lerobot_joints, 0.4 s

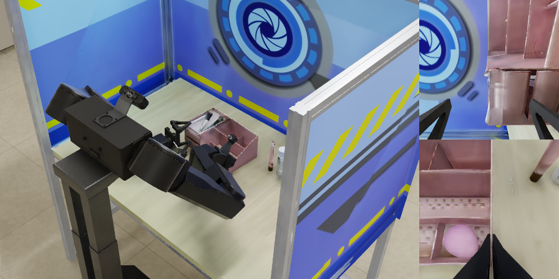R joints -40 6 73 -76 -53 -68 31, 520 -24 46, 71 -6 -70, -8 -100 0, 2. L joints 44 -40 -101 82 -38 41 -51, 487 179 108, 98 -18 0, 0 1 -100, 97. Camera -744 -1095 1513, 57 53 -63, 69 -73 0
{"right_j1.pos": -40.1, "right_j2.pos": 6.5, "right_j3.pos": 73.5, "right_j4.pos": -76.0, "right_j5.pos": -53.2, "right_j6.pos": -68.1, "right_j7.pos": 30.6, "right_grip.pos": 2, "left_j1.pos": 44.1, "left_j2.pos": -39.9, "left_j3.pos": -100.9, "left_j4.pos": 81.9, "left_j5.pos": -38.4, "left_j6.pos": 40.5, "left_j7.pos": -51.0, "left_grip.pos": 97}

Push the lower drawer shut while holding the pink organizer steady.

{"right_j1.pos": -40.1, "right_j2.pos": 6.5, "right_j3.pos": 73.5, "right_j4.pos": -76.0, "right_j5.pos": -53.2, "right_j6.pos": -68.1, "right_j7.pos": 30.6, "right_grip.pos": 0, "left_j1.pos": 43.9, "left_j2.pos": -39.8, "left_j3.pos": -100.8, "left_j4.pos": 80.5, "left_j5.pos": -37.5, "left_j6.pos": 41.0, "left_j7.pos": -49.9, "left_grip.pos": 97}
